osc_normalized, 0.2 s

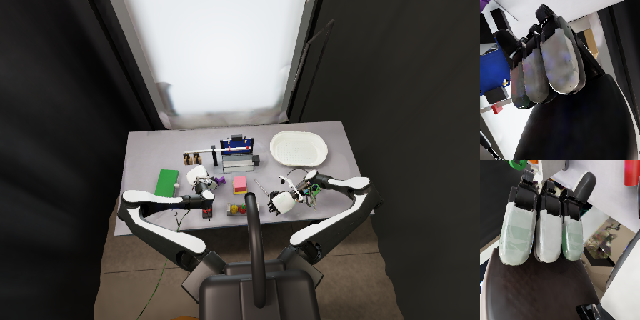R 286 -169 52, 11 7 -99, 52 -85 0, 40, tips 32 102 74, 36 40 80, 25 72 2, 41 69 -11, 56 66 -23. L 395 153 96, 42 -64 -64, 83 55 0, 44, tips 28 -109 75, 31 -42 82, 11 -76 7, 25 -76 -5, 40 -76 -18. Camera -139 41 1219, 50 -3 -87, -5 -100 1

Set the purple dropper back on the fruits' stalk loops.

[0.000, 0.000, 0.000, 0.000, 0.000, 0.000, 0.02, 0.000, 0.000, 0.000, 0.000, 0.000, 0.000, 0.000, 0.000, 0.000, 0.000, 0.000, 0.000, 0.000, 0.000, 0.000, 0.007, -0.010, -0.012, 0.000, 0.000, 0.000, 0.97, 0.004, 0.030, -0.005, 0.001, -0.023, -0.007, 0.000, 0.000, 0.000, 0.000, 0.000, 0.000, 0.000, 0.000, 0.000]
